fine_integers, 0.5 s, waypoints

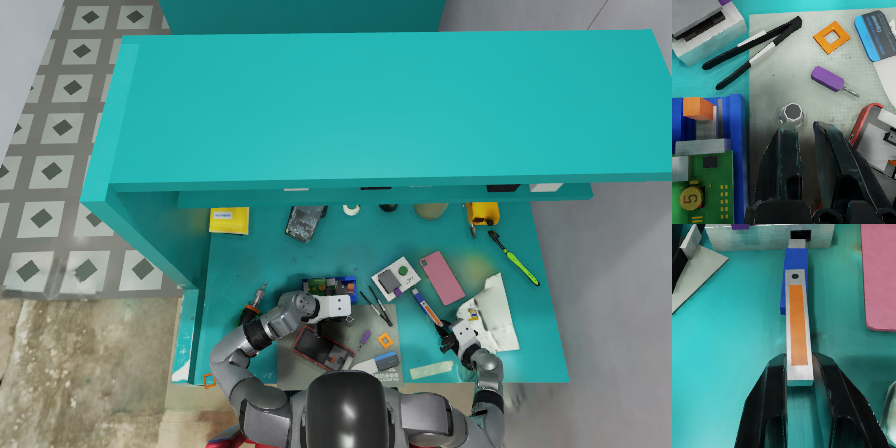R 213 -267 21, 69 46 -56, 54 -84 -2, 13. L 226 -7 100, -3 -62 -78, -100 5 0, 10. Camera 9 27 1188, 39 -2 -92, -3 -100 1
21308,-26701,2119,-24474,-7101,-12925,1338,22604,-667,10009,17820,-18734,6229,961

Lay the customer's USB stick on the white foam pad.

21436,-20014,7107,-21237,-9346,-13561,0,22639,-663,10021,17886,-18778,6305,972
